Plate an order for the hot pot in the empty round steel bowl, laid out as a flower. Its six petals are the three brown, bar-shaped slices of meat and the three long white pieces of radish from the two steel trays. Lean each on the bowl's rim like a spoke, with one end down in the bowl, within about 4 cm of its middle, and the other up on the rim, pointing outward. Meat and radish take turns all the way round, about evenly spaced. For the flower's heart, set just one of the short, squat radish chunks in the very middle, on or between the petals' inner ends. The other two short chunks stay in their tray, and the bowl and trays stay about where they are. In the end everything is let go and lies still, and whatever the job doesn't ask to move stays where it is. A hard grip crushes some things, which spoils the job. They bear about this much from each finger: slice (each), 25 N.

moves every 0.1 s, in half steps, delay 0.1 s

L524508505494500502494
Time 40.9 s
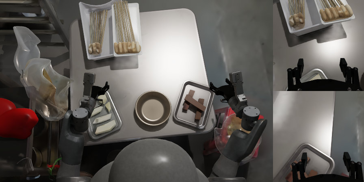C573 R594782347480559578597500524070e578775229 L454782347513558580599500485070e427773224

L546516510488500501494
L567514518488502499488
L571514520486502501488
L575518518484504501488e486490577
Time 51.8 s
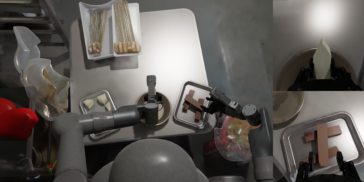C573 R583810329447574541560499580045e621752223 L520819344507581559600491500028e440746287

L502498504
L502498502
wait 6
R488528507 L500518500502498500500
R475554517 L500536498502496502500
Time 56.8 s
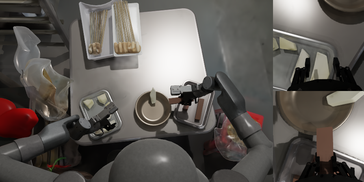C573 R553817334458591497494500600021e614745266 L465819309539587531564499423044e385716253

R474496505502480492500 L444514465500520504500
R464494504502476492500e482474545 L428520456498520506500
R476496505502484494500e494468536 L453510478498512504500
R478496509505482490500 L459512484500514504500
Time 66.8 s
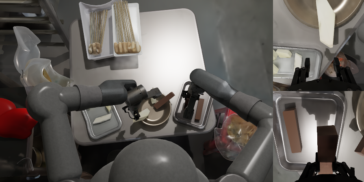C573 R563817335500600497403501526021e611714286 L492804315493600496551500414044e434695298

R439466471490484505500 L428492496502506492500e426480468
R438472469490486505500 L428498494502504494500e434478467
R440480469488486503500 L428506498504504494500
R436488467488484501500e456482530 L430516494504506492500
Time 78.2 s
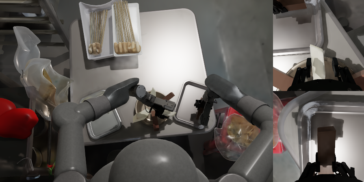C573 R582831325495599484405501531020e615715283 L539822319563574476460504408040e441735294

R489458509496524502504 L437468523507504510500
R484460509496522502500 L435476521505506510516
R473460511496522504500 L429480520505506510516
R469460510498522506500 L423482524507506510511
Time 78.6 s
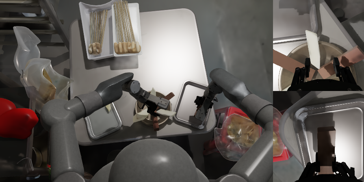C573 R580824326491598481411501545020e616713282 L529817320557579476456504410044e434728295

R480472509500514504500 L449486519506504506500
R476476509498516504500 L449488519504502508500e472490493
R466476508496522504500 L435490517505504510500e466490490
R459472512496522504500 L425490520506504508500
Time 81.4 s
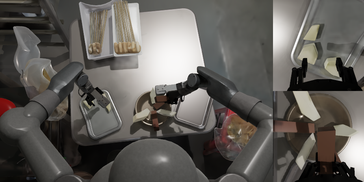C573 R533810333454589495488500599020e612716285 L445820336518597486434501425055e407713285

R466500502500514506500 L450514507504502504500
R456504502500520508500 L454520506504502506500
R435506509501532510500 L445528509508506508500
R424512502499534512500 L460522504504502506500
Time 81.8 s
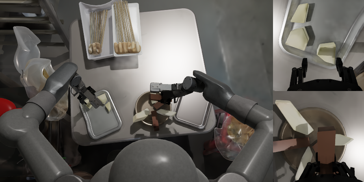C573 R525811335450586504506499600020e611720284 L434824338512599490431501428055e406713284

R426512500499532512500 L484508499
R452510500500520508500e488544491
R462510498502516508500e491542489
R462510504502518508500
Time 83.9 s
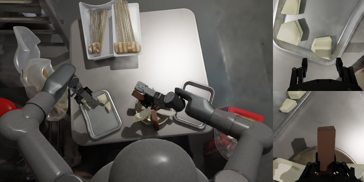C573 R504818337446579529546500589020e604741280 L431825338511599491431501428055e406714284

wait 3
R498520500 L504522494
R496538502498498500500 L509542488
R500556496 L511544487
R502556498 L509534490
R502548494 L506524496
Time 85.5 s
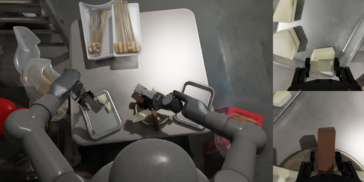C573 R503831338445579528546500589040e599745279 L433836336510599491431500427044e408719285

R502482498 L502478500500500500494
R502456502500500498500 L500450502500494498494
R504434504498500496500 L495428510500486498504
R520418503498500494500 L527420511500472498500
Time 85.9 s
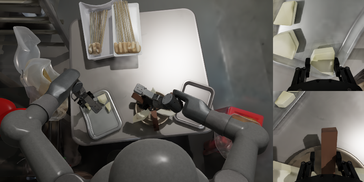C573 R503826336446580526545501589040e601743279 L433831334511599489433499425044e406717284

R540414502499498490500 L562420509500464498500
R554430501499500490529 L576438506500470496500
R554444499498500492529e541478482 L570456506500474498500
R558456495498500494520e539482478 L568466502500476498500
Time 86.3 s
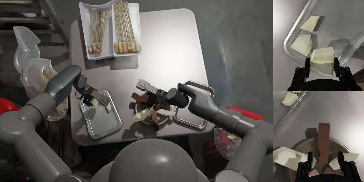C573 R510811335451584524545501590057e607736280 L444819334514599490453498412044e404711282

R540468498500500496505 L554474505500486498500
R546476496498500494500 L554478505500486498500
R554474493498500494500 L564480503500478498500
R568472496498502492500 L578478502500478496500
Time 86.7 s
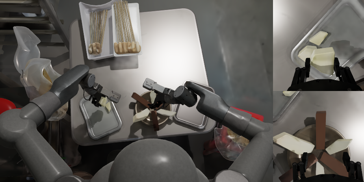C573 R519805333454586521544501590068e614732277 L455815333516598490466496406044e405710284

R550480497 L556484501502486496500
R550484497500500494500 L556490499500486498500
R561486491498498494500 L564492495498478498500
R573484492498500492500 L578490496498476496500e519522511
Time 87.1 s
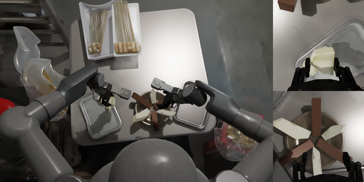C573 R530801331457588520544501590068e620727273 L467812333518598493480496402044e408711286

R554488497500502494500 L554494495500484496500
R552492495498500494500 L558498495500484496500
R563494489496498492500 L566498495498480498500
R575490492498500492500 L581496492498478496500
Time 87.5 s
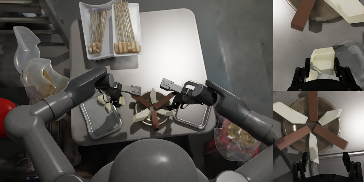C573 R541799329461590517543501590068e625722268 L479812332521598495495496400044e411715288

R552492495500502494500 L556498495500484496500
R554496495500502494500 L556500493500486496500
R563498491498498492500 L564502495498478498500
R575498492498500492500 L581502490498478496500
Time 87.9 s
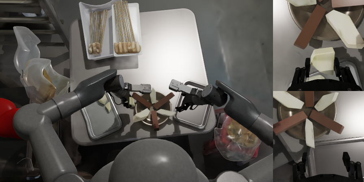C573 R552798327465592516543501590068e630718263 L492811332523597498509495401044e416720290

R552496495498502494500 L556502495500486496500
R554500493498502494500 L556504493498484496500
R559502491498498492500 L560506497498478496500
R561502491498500492500 L565508491498482496500
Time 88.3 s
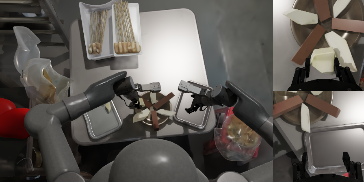C573 R562798325468594514542501591068e632714259 L502812331524597500521495402044e422726291

R550500495 L550508493498486498500
R536502498500502496500 L536504494500490498500
R532504498498502496500 L528504497500490496500e516508503
R528502497498500496500 L526504497500490496500e514502505
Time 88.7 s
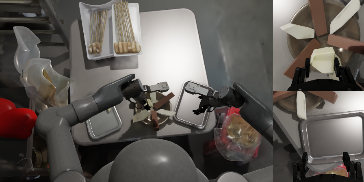C573 R571798324471595513542500591068e635712254 L512813330526597502531494405044e428734291

R528502499 L518502505502492500500
R522502499500500496500 L518498505502492500500
R520504499 L516502501500494500500
R518502501 L516502499498494498500e510492507
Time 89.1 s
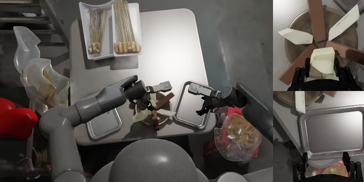C573 R575798323473596512542500591068e635711253 L517814329527596504538493408044e431736291

R520502501500500496500 L514502501500494498500e507484510
R520502499 L507498510504496500500
R516502499 L507496510502496500500
R512502501 L506496508
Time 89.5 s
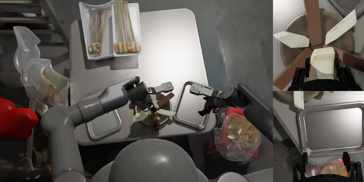C573 R577799322474596512541500591068e636711252 L519816328528596504541492409044e432735292

R508500502 L504498504e502490506
R506500502 Le500488506
R506502502 L497494510
R506502500 L497492510
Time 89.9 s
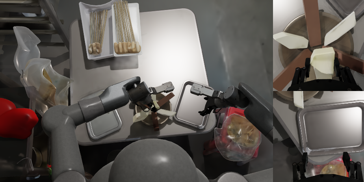C573 R578799322474596512541500591068e636711252 L520816328528596503542491410044e433735292

R506500500 L500494508
L500494508
L498496506
hold
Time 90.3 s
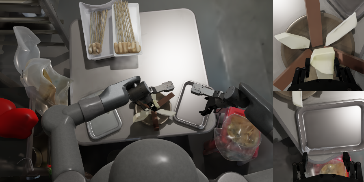C573 R579799323475596512542499591068e636711251 L520815329528596504542492409044e433734292

hold
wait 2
L500522498493500512500
L500542496487500523500
L508548496491502516500
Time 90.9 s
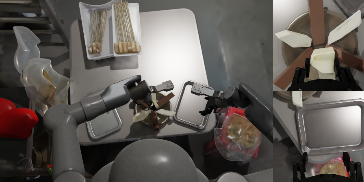C573 R579799323475596512542499591068e636711251 L519818329522598501543491410044e436734293

L508548500e535488512
L498542498e518486509
L496528504
L500516504
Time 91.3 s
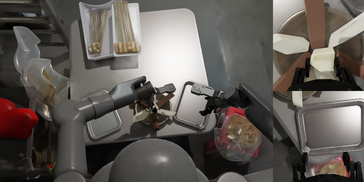C573 R579799323475596512542499591068e636711251 L520827329518598499543491410044e443732296

L502512498
L502508496500500500515e510484507
L502506494500500500515e510480509
L498500504502502502512
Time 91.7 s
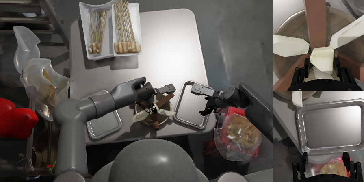C573 R579799323475596512542499591068e636711251 L520829328519598499543491410051e445731296

hold
L502490498
L502478500
L502452502e491460512
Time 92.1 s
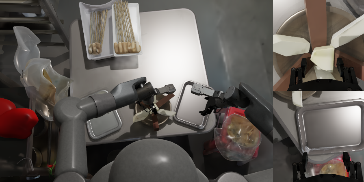C573 R579799323475596512542499591068e636711251 L520828328518598499542491410058e445728297

L500434504504502500500e485444515
L481422511508506498500
L468420506506508498500
L441422509506508496511
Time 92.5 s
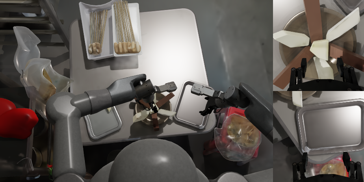C573 R579799323475596512542499591068e636711251 L518815328519598500540493409058e440719299

L429424508506508496511e426418490
L419446512506504498508e431422484
L425462514506506498500
L429474508504504498500
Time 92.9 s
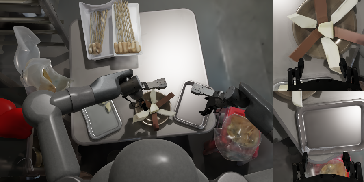C573 R579799323475596512542499591068e636711251 L507803329521598503535495407068e428707297

L430480506504504498500
L428484504504504498500
L428488506504504498500
L430492506
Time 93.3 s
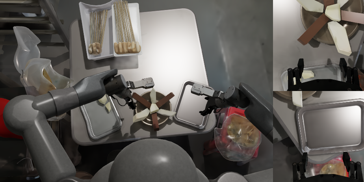C573 R579799323475596512542499591068e636711251 L492799331523597505531498405069e416701291

L436498505502502498500
L446500503502502498500
L456500500502502498500
L472500501
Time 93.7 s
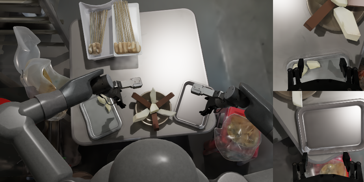C573 R579799323475596512542499591068e636711251 L480798332525597507529500404069e408698286

L476502501
L478502499500502498500
L478502501
L480502499
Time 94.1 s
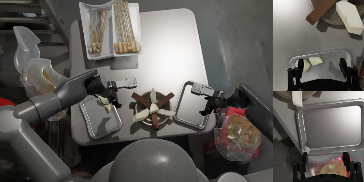C573 R579799323475596512542499591068e636711251 L475798332526596507527500404069e405697283

L484502501500502500500
L484504501
L482504501
L486502499
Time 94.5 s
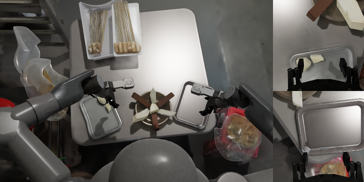C573 R579799323475596512542499591068e636711251 L473799332526596507526500403069e404697282

L492500500
hold
hold
hold
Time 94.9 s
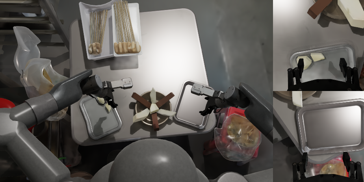C573 R579799323475596512542499591068e636711251 L471799332526596507527500404069e403697281

hold
hold
hold
hold
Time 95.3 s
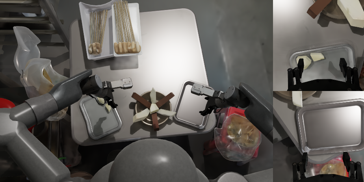C573 R579799323475596512542499591068e636711251 L471799332526596507526500404069e403697281

hold
hold
hold
hold
